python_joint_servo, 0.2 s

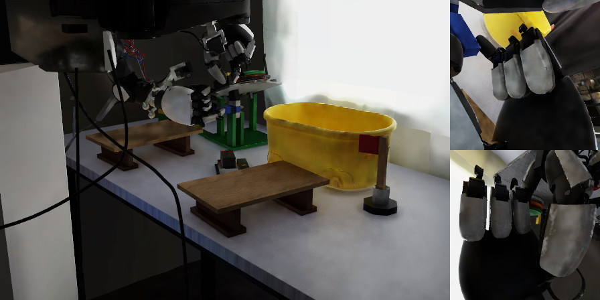R joints 3 -133 102 -52 -83 -6, 431 140 196, -18 8 -98, -98 9 19, 9, tips 34 92 72, 35 57 76, 22 77 10, 38 76 -3, 52 74 -17. L joints 72 -60 69 -149 71 -41, 439 186 113, 83 -10 -55, -12 -99 0, 16, tips 33 -89 72, 34 -46 74, 21 -71 12, 36 -70 -1, 51 -70 -13. Camera -400 -886 438, 60 74 -30, 78 -63 0
right.servo_j([0.047, -2.321, 1.775, -0.902, -1.445, -0.107])
right.gripper.move(0.009)
right.move_thumb(0.034, 0.092, 0.072)
right.move_index(0.035, 0.057, 0.076)
right.move_middle(0.022, 0.077, 0.010)
right.move_ring(0.038, 0.076, -0.003)
right.move_little(0.052, 0.074, -0.017)
left.servo_j([1.264, -1.046, 1.203, -2.598, 1.246, -0.713])
left.gripper.move(0.016)
left.move_thumb(0.033, -0.089, 0.072)
left.move_index(0.034, -0.046, 0.074)
left.move_middle(0.021, -0.071, 0.012)
left.move_ring(0.036, -0.070, -0.001)
left.move_little(0.051, -0.070, -0.013)

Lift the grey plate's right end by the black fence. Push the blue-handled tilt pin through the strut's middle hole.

right.servo_j([0.042, -2.288, 1.726, -0.912, -1.442, -0.071])
right.gripper.move(0.000)
right.move_thumb(0.034, 0.091, 0.072)
left.servo_j([1.260, -1.054, 1.212, -2.599, 1.243, -0.710])
left.gripper.move(0.000)
